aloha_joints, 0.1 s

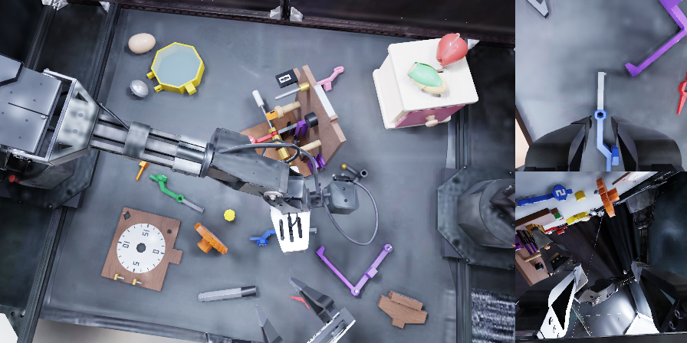R joints 53 31 10 -78 86 -27, -200 -52 138, 66 72 -21, -64 68 35, 66. L joints -3 33 -12 -11 53 -12, -71 -74 58, -18 -26 -95, -95 -20 23, 18. Camera -128 -18 718, 23 4 -97, 13 -99 -1
[-0.059, 0.570, -0.203, -0.194, 0.923, -0.214, 0.27, 0.930, 0.538, 0.173, -1.353, 1.503, -0.471, 0.98]

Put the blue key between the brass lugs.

[-0.062, 0.577, -0.216, -0.177, 0.911, -0.213, 0.27, 0.930, 0.538, 0.173, -1.353, 1.503, -0.471, 1.00]
